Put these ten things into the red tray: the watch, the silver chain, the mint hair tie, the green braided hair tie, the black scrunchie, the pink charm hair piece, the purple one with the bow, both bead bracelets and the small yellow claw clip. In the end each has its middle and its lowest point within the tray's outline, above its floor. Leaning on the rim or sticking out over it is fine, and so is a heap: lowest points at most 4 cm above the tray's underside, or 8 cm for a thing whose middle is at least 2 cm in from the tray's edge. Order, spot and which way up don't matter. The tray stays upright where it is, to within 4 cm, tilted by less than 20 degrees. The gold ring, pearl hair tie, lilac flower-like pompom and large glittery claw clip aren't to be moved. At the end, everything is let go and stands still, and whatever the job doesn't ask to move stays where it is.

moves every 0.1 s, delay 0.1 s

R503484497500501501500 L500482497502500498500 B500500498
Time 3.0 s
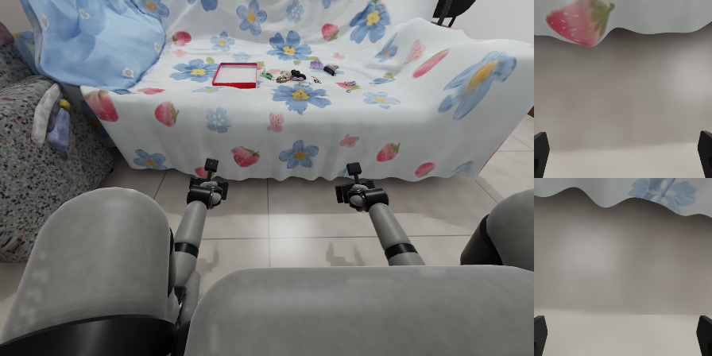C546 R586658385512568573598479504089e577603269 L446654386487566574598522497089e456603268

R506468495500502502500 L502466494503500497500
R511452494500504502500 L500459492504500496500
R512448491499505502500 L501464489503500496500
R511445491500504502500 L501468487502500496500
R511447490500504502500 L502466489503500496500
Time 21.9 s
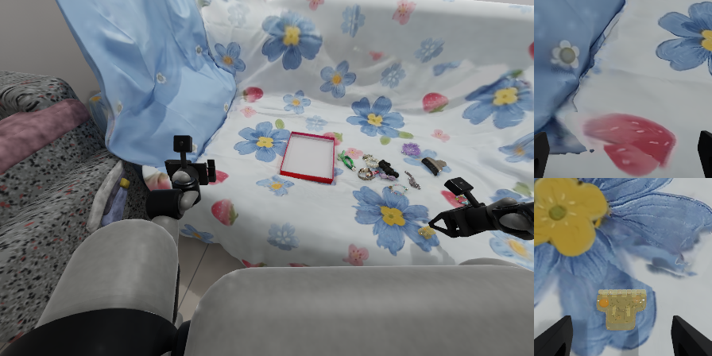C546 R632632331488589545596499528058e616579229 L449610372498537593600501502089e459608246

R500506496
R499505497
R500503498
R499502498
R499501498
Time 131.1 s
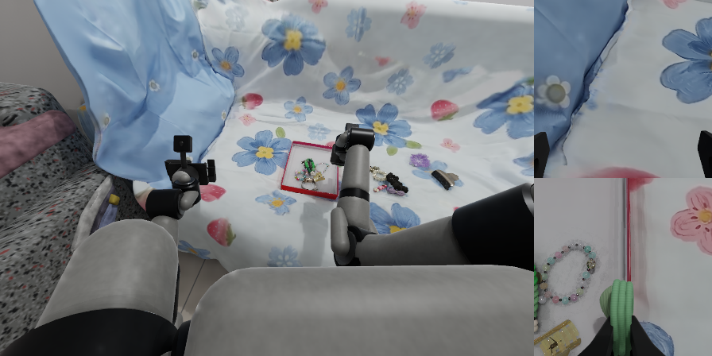C547 R569630392515579559597500475008e542594287 L444611371499537593600501501089e453609244

R479508471
R483517475
R485526478
R494532485
R499535491
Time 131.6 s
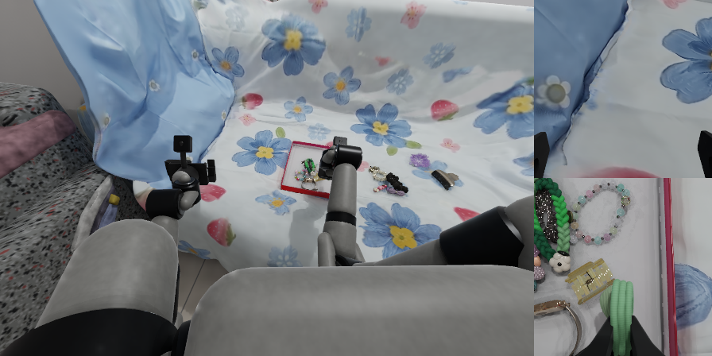C547 R558637381514581558597501475008e536600277 L444611371499537593600501501089e453609244

R500520497
R503510498
R504509499
R503507500499501499514
R502504498499501500514
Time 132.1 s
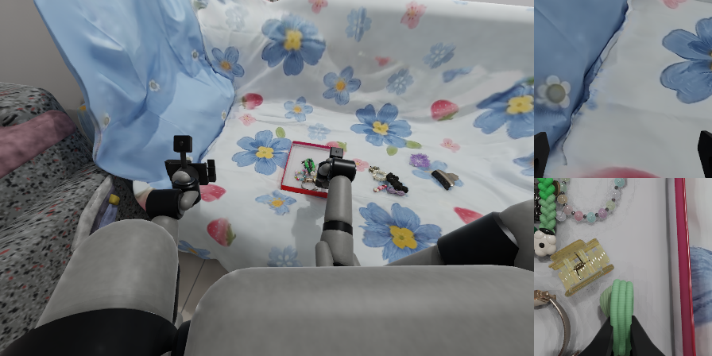C547 R558646380515581557597500475009e535602274 L444611371499537593600501501089e453609244

R503499499500501500512
R503499499
R503499500
R503499500
R502499499
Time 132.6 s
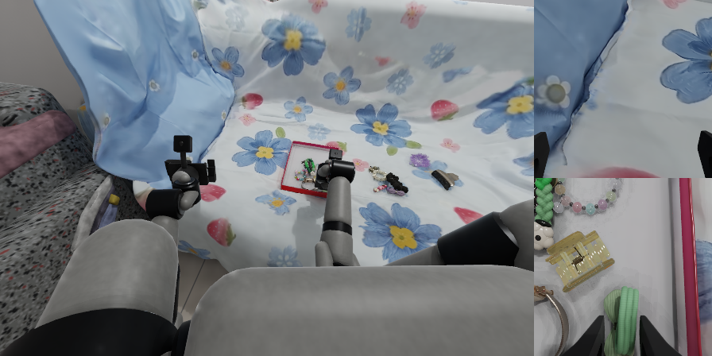C547 R557647379514581556597500475021e535602274 L444611371499537593600501501089e453609244

R501489498
R500479497
R498473496e495498499
R498472494e495498500
R498484496
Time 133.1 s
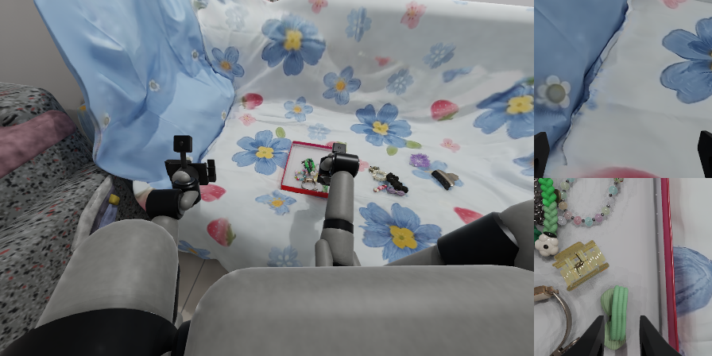C547 R558638378516581557597499474021e534602274 L444611371499537593600501501089e453609244

R497496499
R498502498
R499502499
R499502499
R498501499
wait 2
